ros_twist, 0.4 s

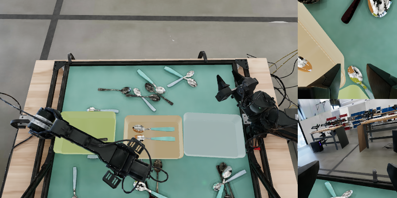R 188 -319 196, 90 43 1, 42 -87 -26, 80. L -147 91 91, 10 -3 -99, -81 58 -10, 30. Camera -290 -16 1016, 42 2 -91, 0 -100 -2

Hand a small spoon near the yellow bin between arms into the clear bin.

right_twist: {linear: {x: 0.000, y: 0.000, z: 0.000}, angular: {x: 0.00, y: 0.00, z: 0.00}}
right_gripper: {position: 0.080}
left_twist: {linear: {x: -0.139, y: 0.290, z: -0.024}, angular: {x: 0.18, y: 0.16, z: -1.11}}
left_gripper: {position: 0.032}
